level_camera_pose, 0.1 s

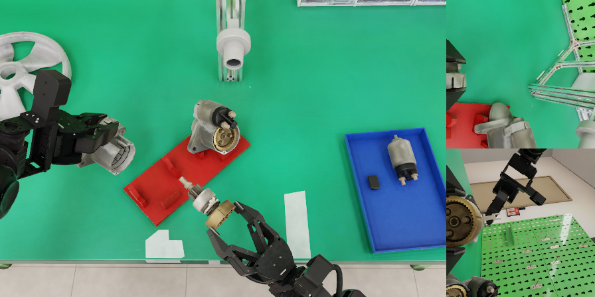R -13 729 233, -71 -24 66, 64 14 75, 61. L -247 717 425, 46 63 62, 81 -2 -58, 28. Camera 885, -2 89 46, 100 2 0
R497682308429476566564514575061 L438679356546563562581498442028

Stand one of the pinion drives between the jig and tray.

R496681308431467565564515576021 L425682366533575557585503447000
